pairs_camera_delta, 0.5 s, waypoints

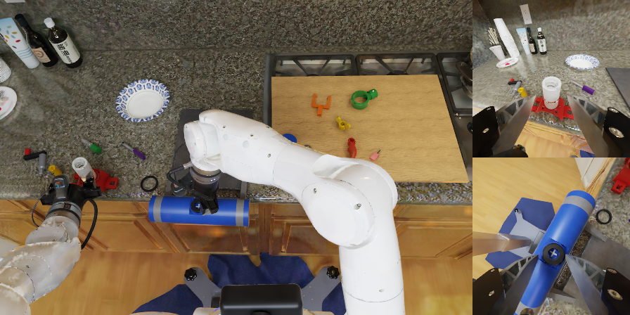R -98 122 970, -17 57 80, -43 -77 46, 47. L -448 48 1029, -18 -51 84, 98 -15 13, 59. Camera 1031, -7 -48 -87

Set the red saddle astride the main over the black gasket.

R: position x=+5 y=-22 z=-27 rotation rx=+0.3 ry=-0.2 rz=+0.2 grip=+1 | L: position x=+0 y=+0 z=+0 grip=+1
